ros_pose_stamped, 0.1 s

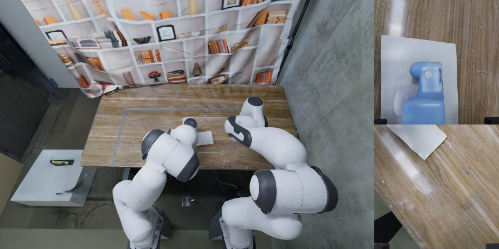R 423 -280 252, 0 -1 -100, 79 -62 0, 75. L 496 17 78, 28 3 -96, 95 11 28, 76. Camera -131 18 1225, 53 1 -85, 1 -100 0
right_pose: {position: {x: 0.4231, y: -0.2800, z: 0.2524}, orientation: {x: 0.900, y: 0.436, z: -0.002, w: 0.003}}
right_gripper: {position: 0.0751}
left_pose: {position: {x: 0.4956, y: 0.0171, z: 0.0783}, orientation: {x: 0.657, y: 0.741, z: 0.105, w: 0.094}}
left_gripper: {position: 0.0758}

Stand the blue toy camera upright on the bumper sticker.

right_gripper: {position: 0.0780}
left_pose: {position: {x: 0.4720, y: 0.0208, z: 0.1101}, orientation: {x: 0.655, y: 0.745, z: 0.094, w: 0.081}}
left_gripper: {position: 0.0780}
